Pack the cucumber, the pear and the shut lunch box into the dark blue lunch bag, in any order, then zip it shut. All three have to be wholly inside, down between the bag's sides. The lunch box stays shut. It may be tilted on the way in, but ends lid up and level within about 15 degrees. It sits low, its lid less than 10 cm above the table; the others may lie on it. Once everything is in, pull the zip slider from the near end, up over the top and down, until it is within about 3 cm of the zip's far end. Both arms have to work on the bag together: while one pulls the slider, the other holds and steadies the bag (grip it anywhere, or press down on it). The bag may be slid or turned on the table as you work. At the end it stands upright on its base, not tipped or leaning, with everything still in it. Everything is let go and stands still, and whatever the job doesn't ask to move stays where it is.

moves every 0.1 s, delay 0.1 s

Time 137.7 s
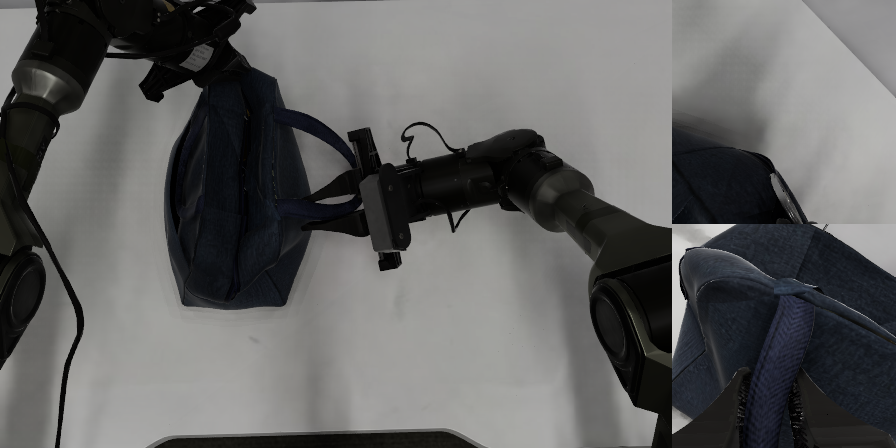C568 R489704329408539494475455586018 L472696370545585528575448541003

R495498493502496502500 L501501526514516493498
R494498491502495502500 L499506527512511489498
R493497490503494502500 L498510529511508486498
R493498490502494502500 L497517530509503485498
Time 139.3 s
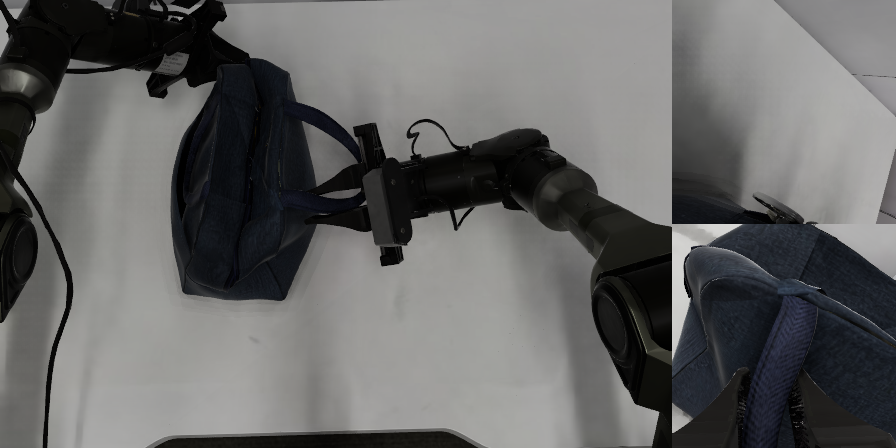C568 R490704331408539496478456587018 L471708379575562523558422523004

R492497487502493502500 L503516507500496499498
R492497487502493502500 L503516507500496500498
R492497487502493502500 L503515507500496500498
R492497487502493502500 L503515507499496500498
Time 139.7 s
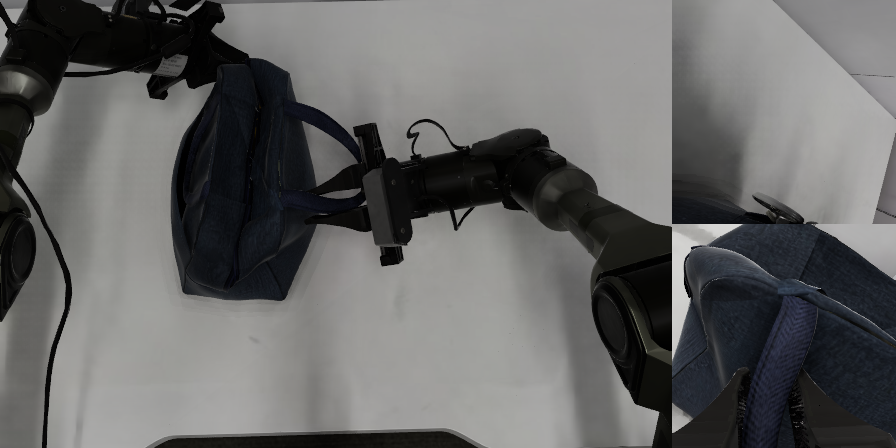C568 R490704331408539496478456587018 L471709379575561524557421523004

R492497487502493502500 L503515507499496500498
R492497487502493502500 L503514507499496500498
R492497487502493502500 L503514507499496500498
R492497487502493502500 L503514507499496500498
R492497487502493502500 L503514507499496500498
R492497487502493502500 L503514507499496500498
R492497487502493502500 L503514507499496500498
R492497487502493502500 L503514507499496500498
R492497487502493502500 L503513507499496500498
R492497487502493502500 L503513507499496500498
R492497487502493502500 L503513507499496500498
R492497487502493502500 L504516506499496500498
R492497487502493502500 L504519506499496500498
R492497487502493502500 L504521505499496500498
R492497487502493502500 L505524505499496500498
R492497487502493502500 L505523505499496501498
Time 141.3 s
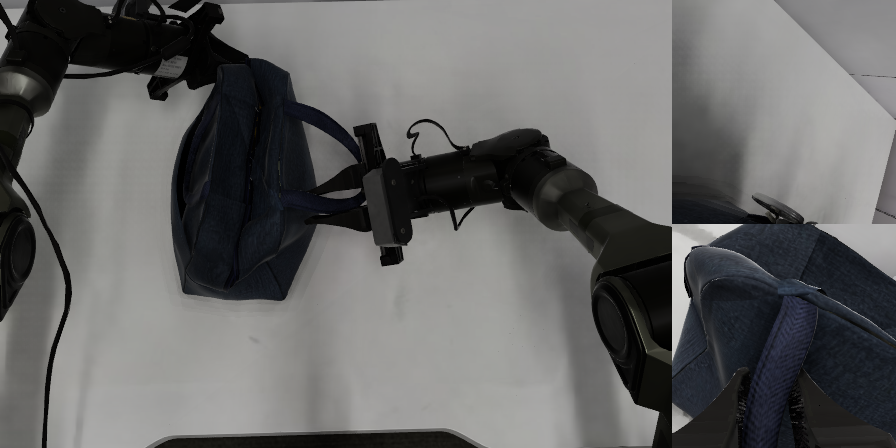C568 R490704331408539496477456587018 L470709379576560524556420523004

R492497487502493502500 L505522505499496501498
R492497487502493502500 L505522504499496501498
R492497487502493502500 L505521504499497501498
R492497487502493502500 L505521504499497501498
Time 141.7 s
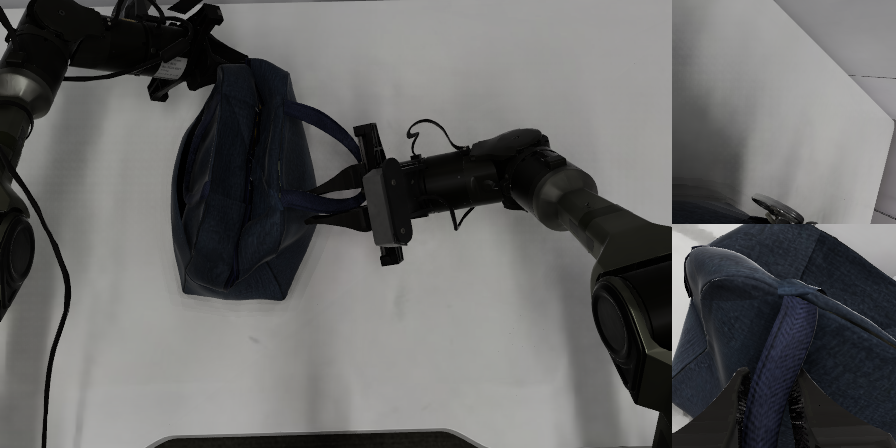C568 R490704331408539496477456587018 L470709379576560525555420523004

R492497487502493502500 L505521504499497502498
R492497487502493502500 L505521504499497502498
R492497487502493502500 L505521504498496501498
R492497487502493502500 L505521504498496501498
R492497487502493502500 L505521504498496501498
R492497487502493502500 L505521504498496502498
R492497487502493502500 L505521504498497502498
R492497487502493502500 L505521504498497501498
R492497487502493502500 L500500500500500500498
R492497487502493502500
R492497487502493502500 L501502500
R492497487502493502500 L501503500
R492497487502494502500 L501503500
R492497487502494502500 L501503500
R492497487502493502500 L501502500
R492497487502493502500 L501503500
R492497487502494502500 L501503500
R495498493501496501500 L501503500
R499500498501498500500 L501502500
R499499497501498501526 L501502500499500500514
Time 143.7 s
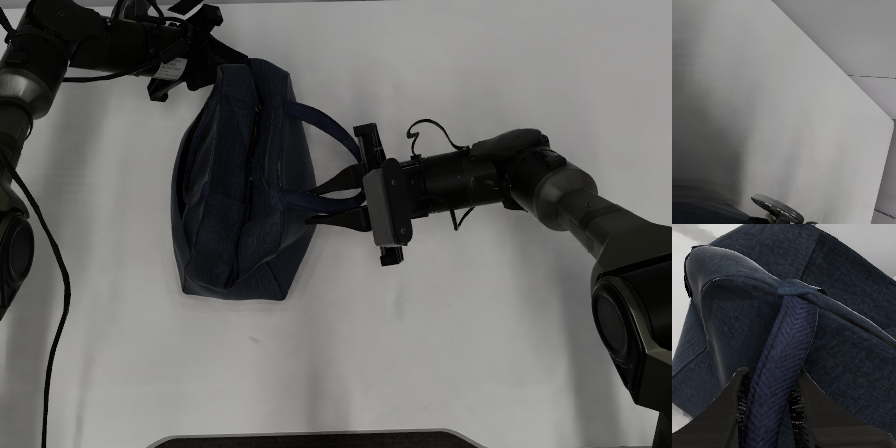C568 R490704331408539496477455587018 L470710379576560525556420522004

R498499497501498501526 L501503500499500500512
R499499500498500500516 L502502498499500500507
R503499515496508500500 L512499484496506498500
R505500523496512499500 L519498479495509497500
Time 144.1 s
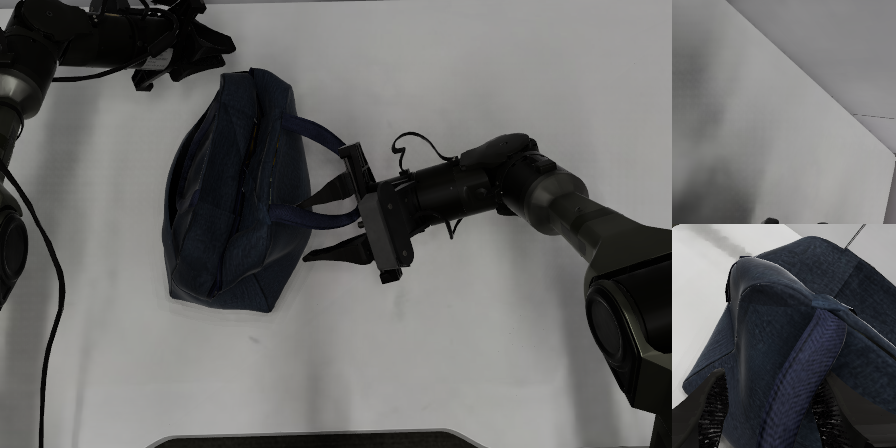C568 R488704323409539485466451580043 L464711385571561535556421524015

R506500524496512499500 L520497479495509497500
R505500523496512499500 L516497482496507498500
R511497520497512499500 L506494489497505498500
R516494516499511500500 L496491495498502499500
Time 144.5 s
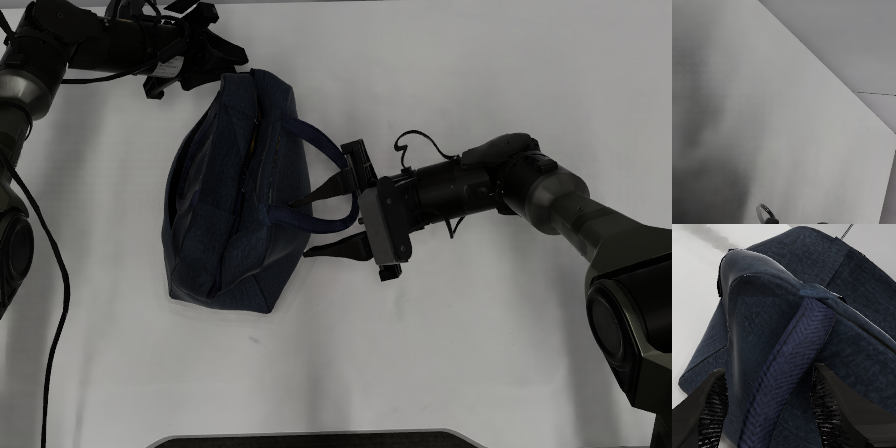C568 R490704328408539492473454585043 L469711380575561526556420523015

R523490510500511500500 L487487501
R528488506500512500500 L482483504
R534485505500515500500 L474479505501497500508
R536484505500516500500 L470478504501495500508
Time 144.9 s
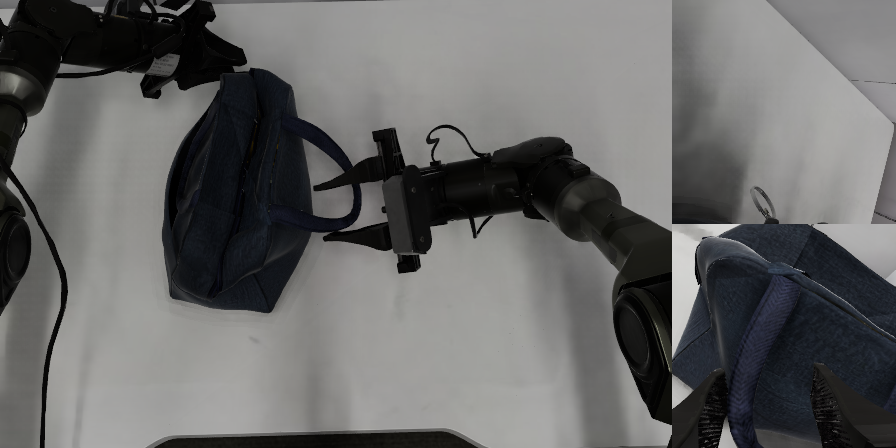C568 R497700329408539502483455588043 L467708380576560525555420523018

R527488504501512500500 L476483504501495500505
R523489504501511500500 L478486501500495500509
R521490503501510500500 L480489499499494500508
R521490503500510500500 L481489499498494500500
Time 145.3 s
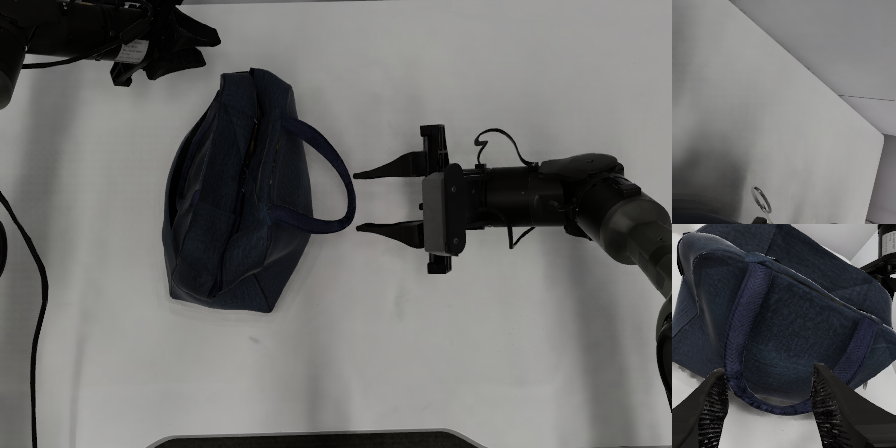C568 R506695330409539515495454589043 L460702380575560530554420525030

R519492503500509500500 L482489500499494500500
R513495503500507500500 L486492502499495500500
R510496502500506500500 L487495502500496501500
R509496502500505499500 L488496502500496500500
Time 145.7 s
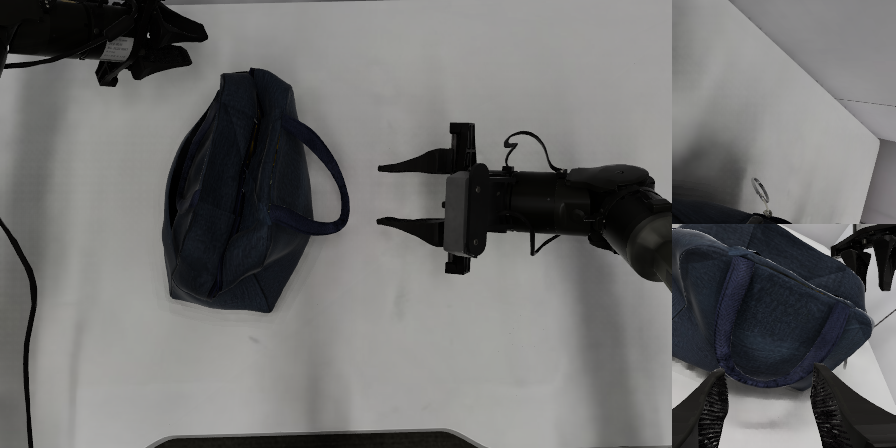C568 R510693331410539521501454589043 L457699380574560531553420527030

R510496502499505499500 L488496501500496501500
R511496502499505500500 L487496502500496501500
R511497501499505500500 L487495503500496500500
R510498501499505500500 L487495503500495500500
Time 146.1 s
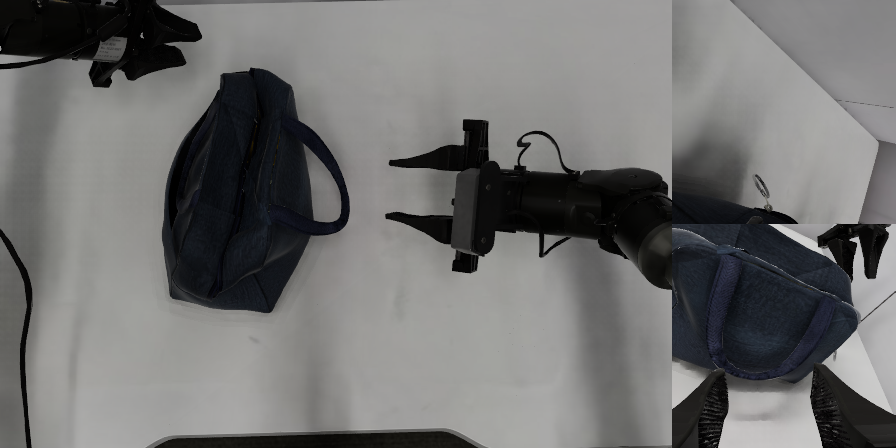C568 R512691331411539525505454588043 L456698379573560532553420527030

R507498501499504500500 L489497503500496500500
R505499501 L491498503500496500500
R503500501 L493498504500497500500
R502501501 L493499504
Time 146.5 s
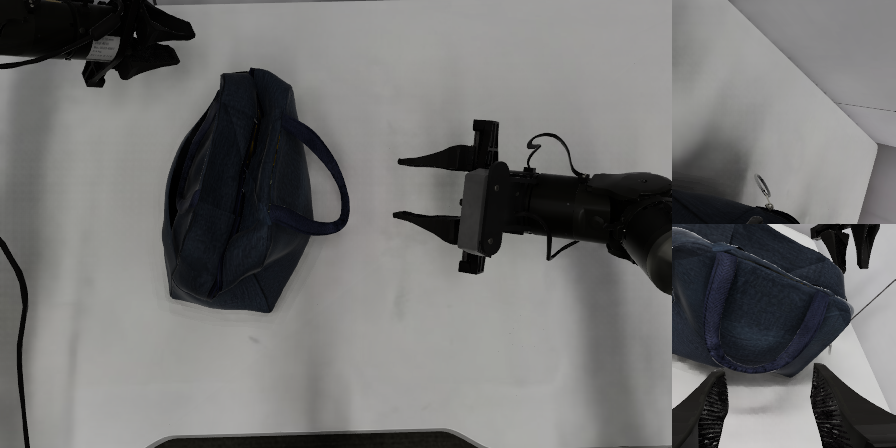C568 R514691331412539527506454588043 L455697378573560533553420528030

R502501501 L493499504
R502501501 L493499504
R502501501 L495498504
L497499503
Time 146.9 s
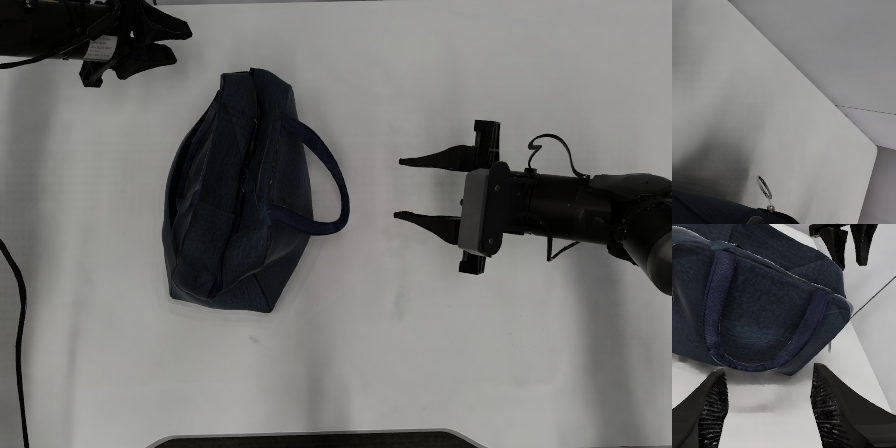C568 R514691332412539527507454589043 L453697379573560534552420530030

L499499502
hold
hold
hold
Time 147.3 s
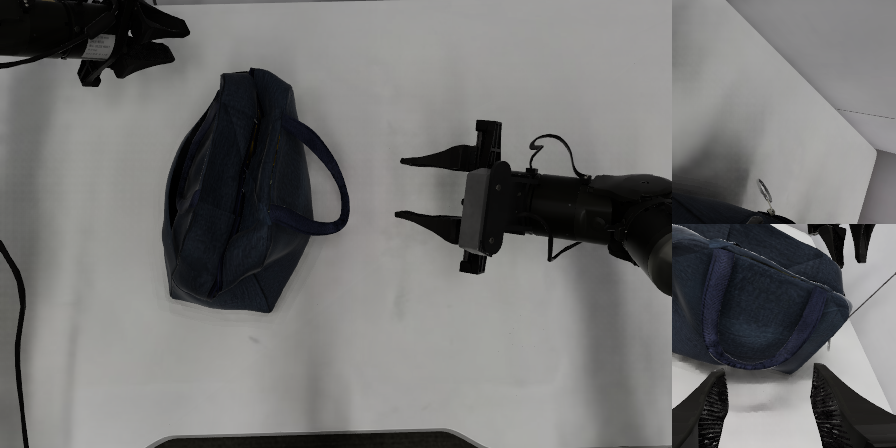C568 R514691332412539528508454589043 L453697379572560534552420530030

hold
hold
hold
hold
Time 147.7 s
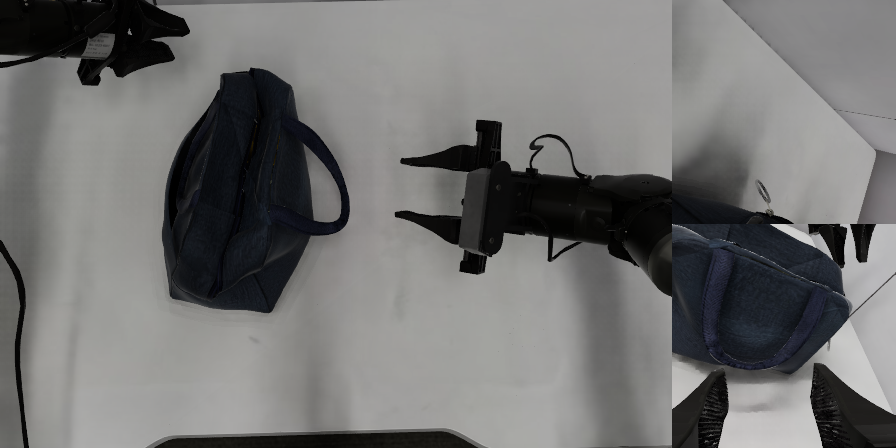C568 R514691332412539528508454589043 L453697379572560535552420530030

hold
hold
hold
hold
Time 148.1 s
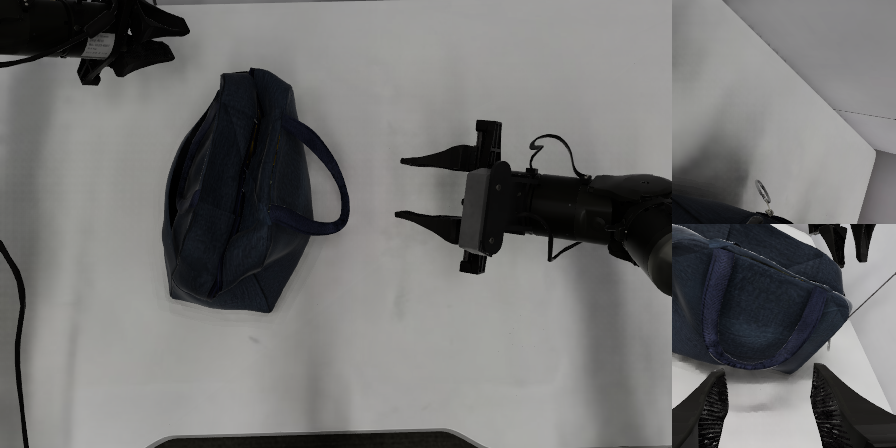C568 R514691332412539528508454589043 L453697379572560535552420530030

hold
hold
hold
hold
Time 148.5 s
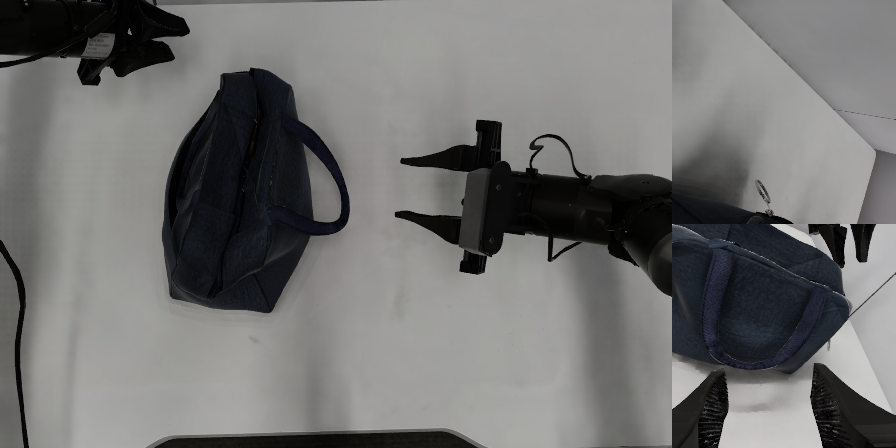C568 R514691332412539528508454589043 L453697379572560535552420530030

done
